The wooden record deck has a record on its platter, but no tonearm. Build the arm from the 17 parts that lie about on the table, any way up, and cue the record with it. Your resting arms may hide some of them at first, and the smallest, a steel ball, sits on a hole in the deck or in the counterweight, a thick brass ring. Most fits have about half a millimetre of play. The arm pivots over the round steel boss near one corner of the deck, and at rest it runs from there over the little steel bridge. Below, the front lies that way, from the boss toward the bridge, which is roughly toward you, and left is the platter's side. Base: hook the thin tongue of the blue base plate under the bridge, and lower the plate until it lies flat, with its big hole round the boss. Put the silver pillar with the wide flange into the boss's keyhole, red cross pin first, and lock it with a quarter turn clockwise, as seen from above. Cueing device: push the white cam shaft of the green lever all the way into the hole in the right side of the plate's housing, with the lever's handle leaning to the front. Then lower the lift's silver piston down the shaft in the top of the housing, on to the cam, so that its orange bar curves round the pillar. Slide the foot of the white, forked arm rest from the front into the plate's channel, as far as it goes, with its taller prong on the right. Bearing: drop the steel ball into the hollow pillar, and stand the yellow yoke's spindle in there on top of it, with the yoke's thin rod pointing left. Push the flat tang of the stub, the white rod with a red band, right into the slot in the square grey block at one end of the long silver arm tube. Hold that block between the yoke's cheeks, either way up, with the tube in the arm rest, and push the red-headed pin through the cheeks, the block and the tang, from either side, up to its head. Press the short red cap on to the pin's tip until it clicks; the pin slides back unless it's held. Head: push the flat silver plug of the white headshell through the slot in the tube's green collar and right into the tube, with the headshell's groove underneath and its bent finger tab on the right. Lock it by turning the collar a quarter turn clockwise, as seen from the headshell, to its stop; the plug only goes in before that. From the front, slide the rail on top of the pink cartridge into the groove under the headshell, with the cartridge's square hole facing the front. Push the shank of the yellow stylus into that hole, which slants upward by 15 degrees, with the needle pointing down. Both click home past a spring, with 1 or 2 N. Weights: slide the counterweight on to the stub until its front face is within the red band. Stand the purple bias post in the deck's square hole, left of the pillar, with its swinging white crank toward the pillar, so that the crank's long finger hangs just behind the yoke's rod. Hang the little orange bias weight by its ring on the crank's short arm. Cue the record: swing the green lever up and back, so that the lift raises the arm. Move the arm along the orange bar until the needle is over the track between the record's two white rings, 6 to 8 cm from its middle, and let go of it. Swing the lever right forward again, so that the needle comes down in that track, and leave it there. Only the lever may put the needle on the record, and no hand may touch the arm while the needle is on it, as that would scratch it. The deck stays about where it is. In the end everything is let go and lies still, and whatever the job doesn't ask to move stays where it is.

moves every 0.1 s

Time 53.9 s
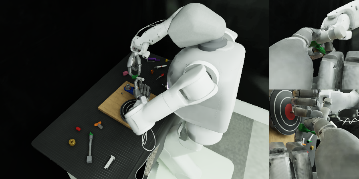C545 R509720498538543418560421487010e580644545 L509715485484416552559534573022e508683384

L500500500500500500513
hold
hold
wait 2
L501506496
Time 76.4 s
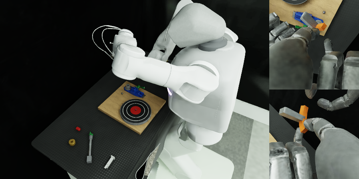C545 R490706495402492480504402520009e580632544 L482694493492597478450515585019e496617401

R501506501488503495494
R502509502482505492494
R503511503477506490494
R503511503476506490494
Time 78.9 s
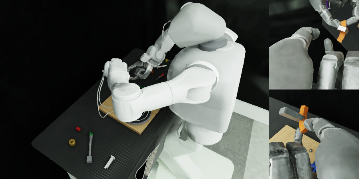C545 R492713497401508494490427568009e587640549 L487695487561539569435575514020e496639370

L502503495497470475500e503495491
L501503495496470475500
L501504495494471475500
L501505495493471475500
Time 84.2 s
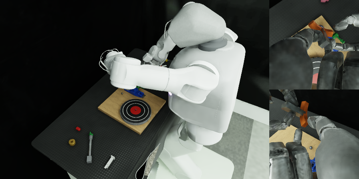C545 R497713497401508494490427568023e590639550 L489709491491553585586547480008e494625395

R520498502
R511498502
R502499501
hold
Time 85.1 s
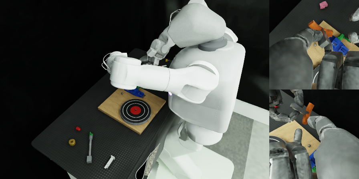C545 R502705498406510469474421556023e598632552 L488708491497543590567568470008e494623393

R503473507509476500500 L499495500511523527495e503489495
R501478505508480501500 L498494501512524528495
R493490498504490501500 L498495500512525528495
R485500492 L499495500512525529495
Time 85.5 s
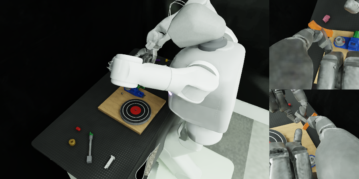C545 R501698499415512450463417542023e599625550 L488706491518529594519593468008e495619391

R491502493 L499495500512525529495
R499501498e499505501 L499495500512525528495
Re502504502 L499496500512525529495
L499496500512525529495
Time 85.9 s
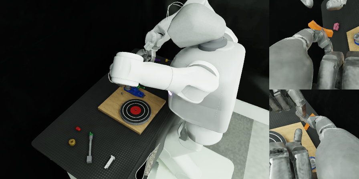C545 R499699498415513449463417542023e597626550 L487704491542525587467594490008e496618390

L499496500512525528495
L498496500512525529495e499504501
L499496500511523526495e499505502
L498497500510520523495
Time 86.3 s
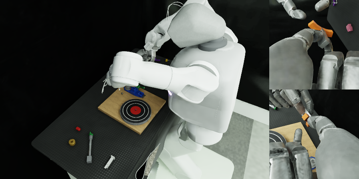C545 R499699498415513449463417542023e597626550 L486703491560532573433571523008e495618392

L499498501508515518495
L500498500505510512495
L500499500502505506495
hold
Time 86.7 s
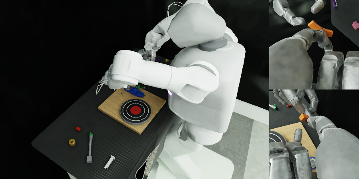C545 R499699498415513449463417542023e597626550 L486702491564537568427558536008e495619393

hold
hold
R494501496
R487501493
R488501493501500500500
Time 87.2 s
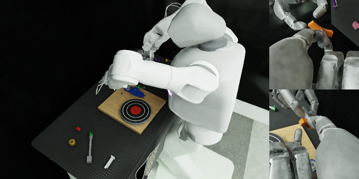C545 R496699496415512450463417541023e594626549 L486702491564537568427558537008e495619393

R492502494
R493502495
R493501496
R496501498
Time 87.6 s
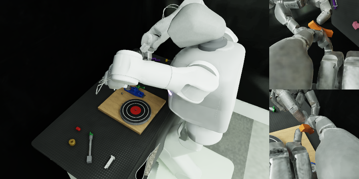C545 R493700494415513450463416541023e590627548 L486702491564537568427558537008e495619393

hold
hold
hold
R500500500500500500476
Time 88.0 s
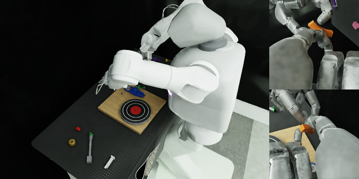C545 R493700494415513450463416541016e590627548 L486702491564537568427558537008e495619393

R500500500500500500476
R500500500500500500495
R500500500500500500495
R500500500500500500495
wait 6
L500500500500500500518
L500500500500500500518
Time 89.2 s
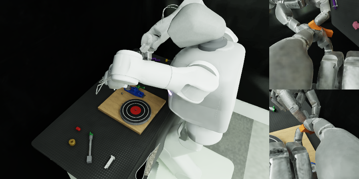C545 R493700494415513450463417541009e590627548 L486702491564537567427558537014e495619393

L500500500500500500510
hold
hold
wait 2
L495497495
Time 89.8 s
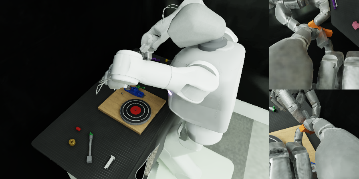C545 R493700494415513450463417541009e590627548 L485702491564537567427558537020e495618393

L490494489
L487492486
L486492485
L492495492
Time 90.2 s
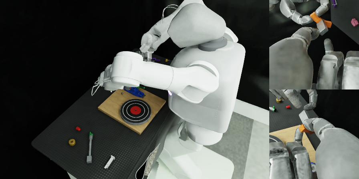C545 R493700494415513450463417541009e590627548 L480699485564537567427558537020e496617389

L498499498
hold
hold
R501503501506496502494
R502507502512492503494
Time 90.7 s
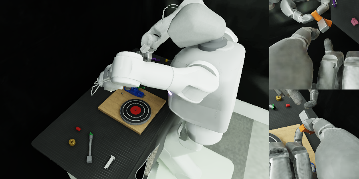C545 R493701494416515447463413534009e589625547 L480699485564537568427558537020e496617389

R504511502519486505494
R505515503525482506494
R506517504528479507495
R506518504530478508495
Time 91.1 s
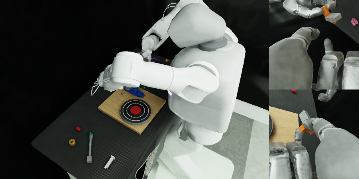C545 R496708496431531434469406488009e584620542 L480699485564537567427558537020e496617389

R506518504529477508495 L502514501494500500500
R506518504529477508495 L504529501488500500500
R507519505529477509495 L506547501482500500500
R507519504528476509495e485494484 L507560502477500501500
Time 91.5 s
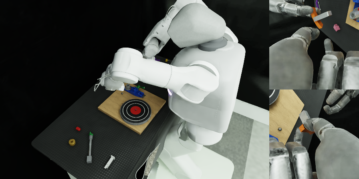C545 R499716498450554432495420441009e577614534 L482714485563551558427564523020e496620398

R507519504527475510495e485497485 L510566502475501501500
R507519505526475511495 L511568502475502501500
R507519505526475511495 L511565503478502501500e504536540
R506519504525474511495 L511561502480502501500e506540534
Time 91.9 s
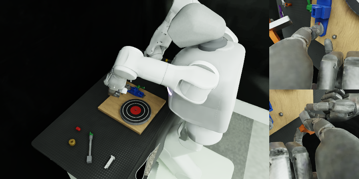C545 R501723501463571440529447420009e571613527 L485739486563568538426567503020e496630415

R506520505524473512495 L508545501486502500500
R507520505523472513495e486514493 L507530502491502500500
R507519504521473512495e489517498 L503515500495500500500
R506518505519474512495 L502504500
